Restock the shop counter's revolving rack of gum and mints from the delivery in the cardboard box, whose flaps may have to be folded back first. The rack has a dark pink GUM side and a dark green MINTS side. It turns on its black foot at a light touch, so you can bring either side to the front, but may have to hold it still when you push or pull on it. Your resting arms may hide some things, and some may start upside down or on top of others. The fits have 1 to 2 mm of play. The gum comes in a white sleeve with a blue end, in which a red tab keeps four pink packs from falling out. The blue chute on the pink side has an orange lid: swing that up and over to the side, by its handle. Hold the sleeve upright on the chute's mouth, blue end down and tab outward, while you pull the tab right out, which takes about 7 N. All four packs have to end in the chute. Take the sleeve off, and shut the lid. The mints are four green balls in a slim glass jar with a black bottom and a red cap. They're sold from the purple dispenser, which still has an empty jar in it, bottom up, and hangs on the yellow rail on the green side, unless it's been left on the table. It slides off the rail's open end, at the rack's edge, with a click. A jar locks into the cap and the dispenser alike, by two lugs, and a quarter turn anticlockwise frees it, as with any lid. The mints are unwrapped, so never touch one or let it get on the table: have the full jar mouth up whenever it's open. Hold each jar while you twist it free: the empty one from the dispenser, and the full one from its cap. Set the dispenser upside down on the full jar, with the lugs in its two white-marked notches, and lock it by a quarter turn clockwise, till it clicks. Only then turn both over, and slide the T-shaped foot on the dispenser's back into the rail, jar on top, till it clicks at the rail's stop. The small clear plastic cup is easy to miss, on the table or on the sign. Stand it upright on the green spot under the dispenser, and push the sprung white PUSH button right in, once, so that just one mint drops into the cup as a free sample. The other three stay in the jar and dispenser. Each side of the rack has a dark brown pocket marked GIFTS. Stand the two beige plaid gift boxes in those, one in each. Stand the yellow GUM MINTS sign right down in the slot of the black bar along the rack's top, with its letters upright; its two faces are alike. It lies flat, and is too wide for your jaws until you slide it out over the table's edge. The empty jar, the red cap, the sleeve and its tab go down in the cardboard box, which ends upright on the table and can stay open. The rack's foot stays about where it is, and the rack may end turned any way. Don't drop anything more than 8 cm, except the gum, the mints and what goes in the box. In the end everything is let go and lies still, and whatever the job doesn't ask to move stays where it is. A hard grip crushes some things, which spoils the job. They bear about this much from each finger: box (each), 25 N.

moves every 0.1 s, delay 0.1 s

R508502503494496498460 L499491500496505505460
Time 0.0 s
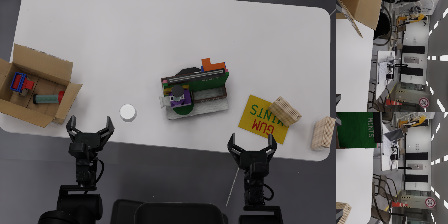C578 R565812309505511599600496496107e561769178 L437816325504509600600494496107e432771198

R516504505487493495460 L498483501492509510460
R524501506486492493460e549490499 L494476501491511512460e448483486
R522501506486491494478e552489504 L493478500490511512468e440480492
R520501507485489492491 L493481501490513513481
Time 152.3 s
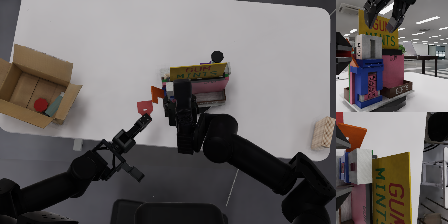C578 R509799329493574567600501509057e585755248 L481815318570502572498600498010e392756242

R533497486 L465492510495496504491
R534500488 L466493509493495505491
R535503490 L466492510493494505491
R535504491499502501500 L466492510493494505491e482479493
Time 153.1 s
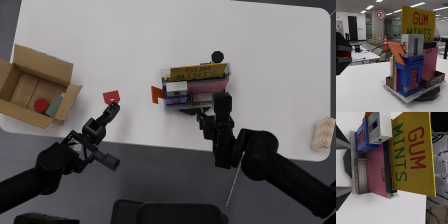C578 R535802319494577564600504505057e605749233 L454810328556526579487597478010e378739240

R536506493497505501500 L466493511493495504491
R535507492497504501500 L467493511493495504491
R535506494498504501500 L467493511494495504491
R536507493497505500500 L467493511494495504491
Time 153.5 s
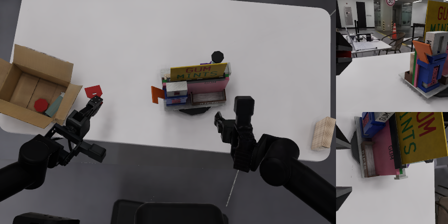C578 R549805316495579561600507499057e613743226 L441807332548537580484593467010e373729241

R536507493497504500500 L467494512493495504491
R536506494498504500500 L467493513493495504491
R537507494497504500500e510489484 L466493514494495504491
R536508494497504500500e509489485 L465493515494495504491
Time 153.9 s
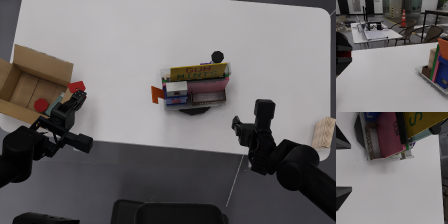C578 R563807313497582558600507494057e618737220 L428806337540548578482588455010e371721242

R536508494497504499500 L465495515493495504491
R536508493497504499500 L465494516493495503491
R536507494498504499500 L464495516493494503491
R537508494498504499500 L464496516492494504491
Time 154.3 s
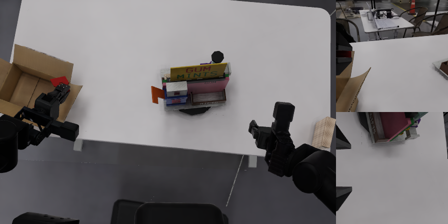C578 R578811309501584554599507488057e622731215 L413805343530561574481579442010e370716244

R536508494497504499500 L465498515492494504491
R537507494497504499500 L465499516492493504491
R536507494497503499500 L466503516490492504491
R537507494497503499500 L468506516489492503491
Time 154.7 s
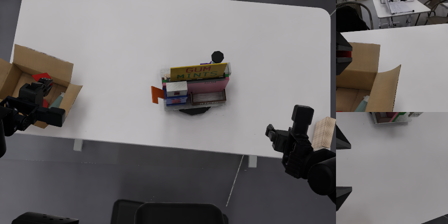C578 R590814306503586550599506484057e624726212 L401807347520572567482570431010e370717245

R536507494497503499500 L474513514488491503491
R536507493497504499500 L480520512487490504491
R536507493497504498500 L492526509493494502491
R536507493497503498500 L499529507498497500491
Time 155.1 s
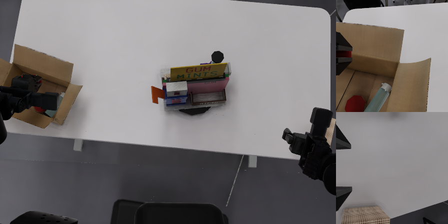C578 R604818303506589546598504479057e625722210 L392815351509582556487557419010e374726248

R535507493497503499500 L500534501e514530503
R536507493497503499500 L501534501e515530503
R533506493497503498500 L500534499
R529504495497503498500 L500529499
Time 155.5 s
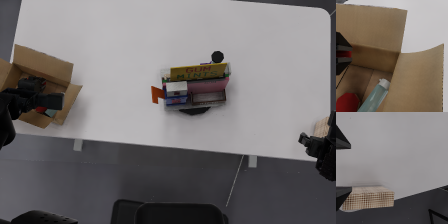C578 R618821299508591542597502476057e626720209 L392829351508583555488556418010e379736250

R522503496498502499500 L499521501
R514500500 L499511501
R511500499 L500507501
R511501499499501499500 L499505502
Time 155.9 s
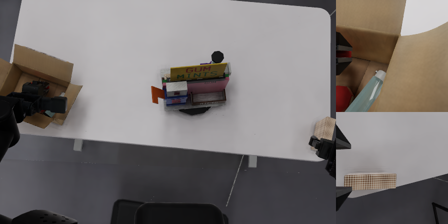C578 R625822297510592539597501474057e626719209 L392835351508583555488556418010e383741251

R513501499 L500506501
R509500501 L499504501
R507500500500501500500 L500504501
R507500500 L499504501
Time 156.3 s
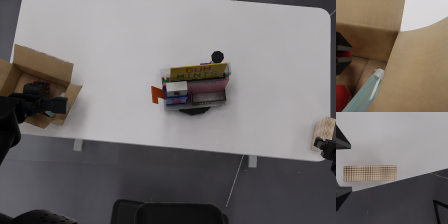C578 R628823297511592538596500473057e626719209 L392837351508583555488556418010e384742252

R508500500499501500500 L499504501
R508500500 L499504501
R504499502 L500502501500500500514
R501499502 L500500501500500500514
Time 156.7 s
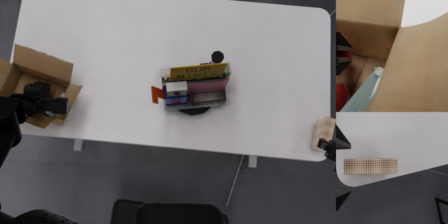C578 R631823296511592537596500472057e626719209 L392839351508583555488556418012e385743252

R500499502 L499499501500500500511
R500499502
R500499502
hold
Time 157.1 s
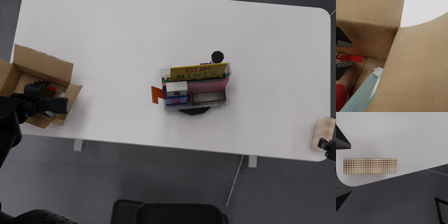C578 R631823296511592537596500472057e626719209 L392839352508583555488556418023e385743252

hold
hold
hold
hold
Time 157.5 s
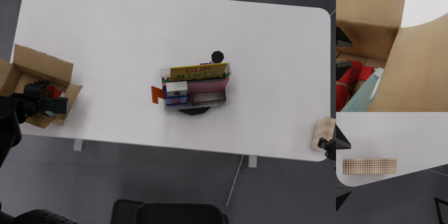C578 R631823296511592537596500472057e626720210 L392839352508583555488556418023e384742252

hold
R499510503 L500486500
R499521505501501500500 L500471500
R497522505 L500463501
R499518504 L500464499
